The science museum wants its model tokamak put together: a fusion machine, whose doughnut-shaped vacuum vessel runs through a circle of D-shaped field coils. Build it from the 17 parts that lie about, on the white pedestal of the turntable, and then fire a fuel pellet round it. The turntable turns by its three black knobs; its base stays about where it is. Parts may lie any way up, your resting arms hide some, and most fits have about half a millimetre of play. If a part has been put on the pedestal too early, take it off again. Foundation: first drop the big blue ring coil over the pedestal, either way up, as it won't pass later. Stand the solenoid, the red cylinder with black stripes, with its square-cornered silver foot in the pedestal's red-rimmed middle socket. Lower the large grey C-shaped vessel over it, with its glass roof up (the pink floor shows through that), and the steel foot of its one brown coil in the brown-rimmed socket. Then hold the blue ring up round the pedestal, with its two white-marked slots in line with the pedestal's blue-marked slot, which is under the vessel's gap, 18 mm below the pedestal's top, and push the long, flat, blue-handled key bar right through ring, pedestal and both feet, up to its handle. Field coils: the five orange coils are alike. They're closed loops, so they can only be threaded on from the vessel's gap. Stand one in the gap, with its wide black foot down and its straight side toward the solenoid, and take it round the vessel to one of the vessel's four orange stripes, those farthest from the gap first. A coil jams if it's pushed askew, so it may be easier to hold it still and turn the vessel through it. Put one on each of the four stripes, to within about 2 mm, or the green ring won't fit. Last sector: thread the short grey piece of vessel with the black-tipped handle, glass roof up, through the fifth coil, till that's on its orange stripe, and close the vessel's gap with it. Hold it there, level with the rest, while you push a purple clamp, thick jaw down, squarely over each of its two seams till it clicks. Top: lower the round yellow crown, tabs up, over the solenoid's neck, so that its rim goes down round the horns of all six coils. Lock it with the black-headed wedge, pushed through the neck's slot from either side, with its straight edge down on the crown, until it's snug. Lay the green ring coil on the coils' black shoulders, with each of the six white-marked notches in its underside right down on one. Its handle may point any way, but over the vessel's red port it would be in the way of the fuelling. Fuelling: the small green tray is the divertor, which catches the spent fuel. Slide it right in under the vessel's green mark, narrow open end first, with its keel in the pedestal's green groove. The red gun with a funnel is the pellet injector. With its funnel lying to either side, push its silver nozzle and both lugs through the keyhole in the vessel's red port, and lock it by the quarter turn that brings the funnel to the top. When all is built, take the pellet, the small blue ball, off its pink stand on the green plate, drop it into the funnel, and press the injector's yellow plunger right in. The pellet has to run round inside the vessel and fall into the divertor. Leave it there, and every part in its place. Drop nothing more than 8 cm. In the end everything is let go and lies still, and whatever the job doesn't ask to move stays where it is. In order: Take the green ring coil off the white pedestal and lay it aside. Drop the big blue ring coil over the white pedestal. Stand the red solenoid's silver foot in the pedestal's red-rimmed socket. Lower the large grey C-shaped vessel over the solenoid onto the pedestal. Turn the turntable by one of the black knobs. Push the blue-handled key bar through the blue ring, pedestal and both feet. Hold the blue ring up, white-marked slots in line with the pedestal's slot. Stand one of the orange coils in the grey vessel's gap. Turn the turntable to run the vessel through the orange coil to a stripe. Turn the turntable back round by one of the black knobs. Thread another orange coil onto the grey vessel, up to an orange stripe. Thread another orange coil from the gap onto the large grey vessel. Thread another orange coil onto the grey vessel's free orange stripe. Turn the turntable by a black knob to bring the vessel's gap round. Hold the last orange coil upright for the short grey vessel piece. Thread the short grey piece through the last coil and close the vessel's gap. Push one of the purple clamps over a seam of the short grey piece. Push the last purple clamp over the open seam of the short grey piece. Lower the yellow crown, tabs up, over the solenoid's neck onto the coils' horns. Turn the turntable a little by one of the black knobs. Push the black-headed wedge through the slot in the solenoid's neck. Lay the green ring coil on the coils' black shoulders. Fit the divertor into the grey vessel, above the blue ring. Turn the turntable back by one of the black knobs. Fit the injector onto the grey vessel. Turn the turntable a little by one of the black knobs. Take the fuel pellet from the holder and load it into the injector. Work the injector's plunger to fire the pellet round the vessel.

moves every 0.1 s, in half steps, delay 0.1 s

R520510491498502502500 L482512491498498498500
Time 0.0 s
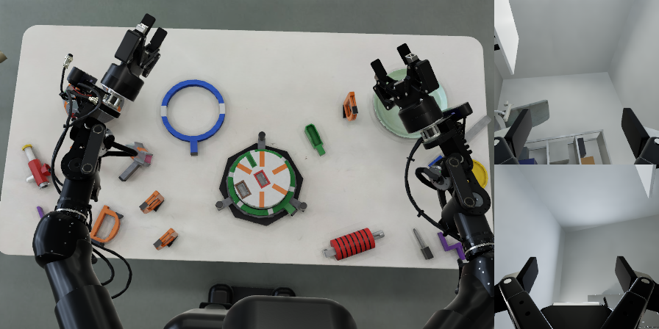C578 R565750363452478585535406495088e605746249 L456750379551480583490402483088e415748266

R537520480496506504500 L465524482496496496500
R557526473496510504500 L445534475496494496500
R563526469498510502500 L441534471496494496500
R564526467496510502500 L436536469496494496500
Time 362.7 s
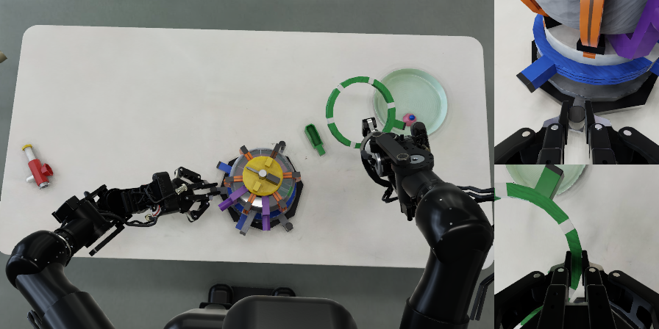C578 R566804331503594535473467590013e573694269 L480830306578558524530500405018e404747259

R480444533514466503490
R483444527512468501490
R481446523512466501490
R483448517510466500490
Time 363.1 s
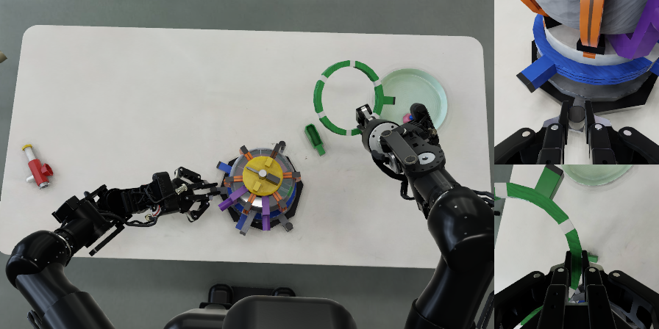C578 R561793336491590542452459577013e575689266 L480830306578558524530500405018e404747259

R487450511510466498490
R486450505508464498490
R488452497506464498490
R488454495506466496490
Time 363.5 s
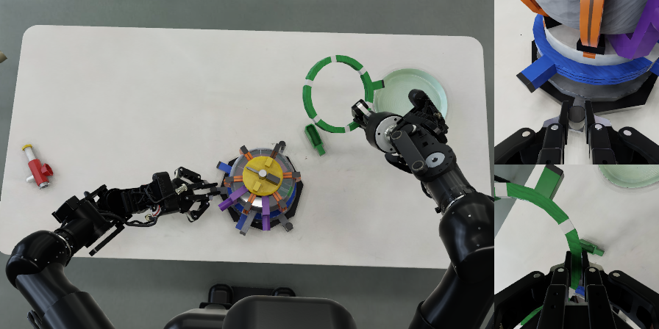C578 R558784337482589543434457562013e577684263 L480830306578558524530500405018e404747259

R486458493506466494490
R476468491506466492490e509488488
R468476492506466492490e504492492
R453484490504464492490
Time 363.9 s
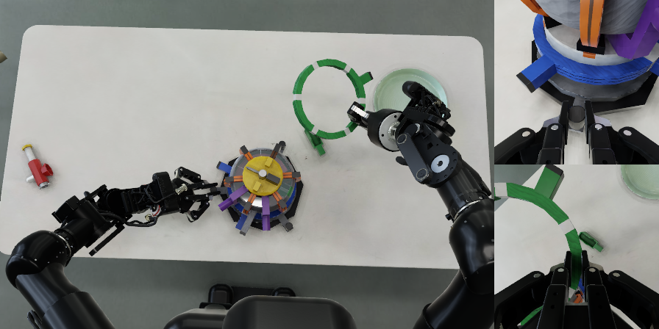C578 R553777334476588541417459539013e578681260 L480830306578558524530500405018e404747259

R449488490504464490490
R445492489504464490490
R447494489504464490490
R449496484501464488490
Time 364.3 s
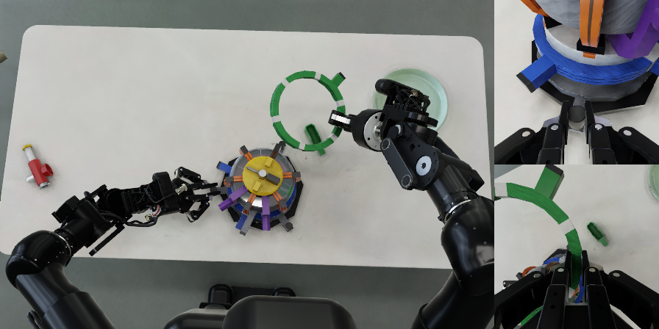C578 R545775332473589536408465518013e575680260 L480830306578558524530500405018e404747259

R449496484501466488490
R451498482501466488490
R455500480501464486490
R459502480501464486490
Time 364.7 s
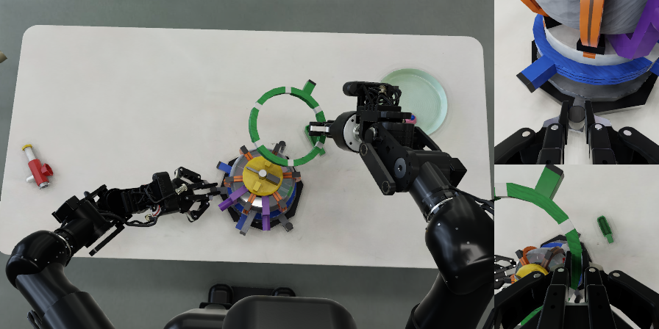C578 R535775328473592529404475491013e569679261 L480830306578558524530500405018e404747259

R461502480501466486490
R465506478501466484490
R465506476501466482490
R469510477501468482490
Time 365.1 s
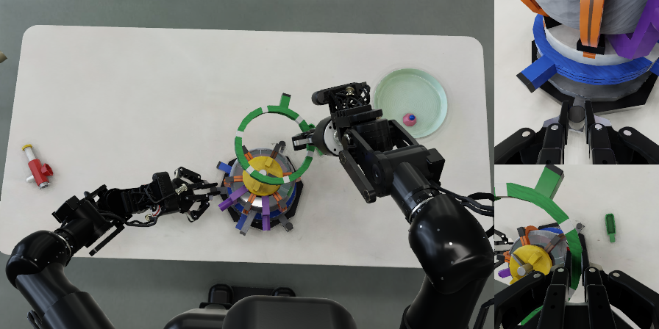C578 R528776324478594524406486467013e564680261 L480830306578558524530500405018e404747259

R471514477501468482490e482508507
R475530477501468482490e485516513
R477544479499470484490
R487532485500482490490
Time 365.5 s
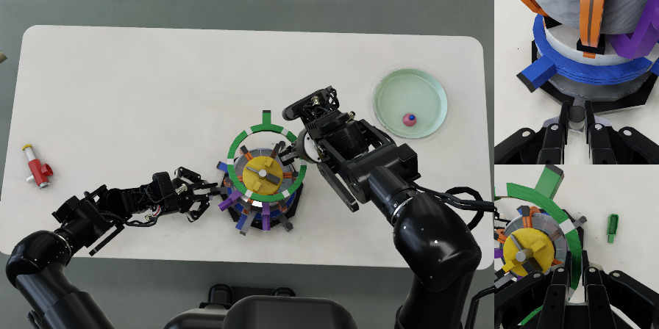C578 R524780320484596522414497449013e560681262 L480830306578558524530500405018e404747259

R494530492
R498534500
R500538496
R502532498e515524517
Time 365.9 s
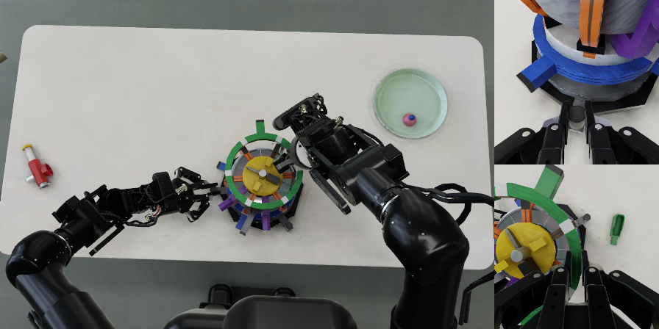C578 R522787319485597521417499445013e559685265 L480830306578558524530500405018e404747259

R502524500e519524515
R498518498
R500516500
R500516500
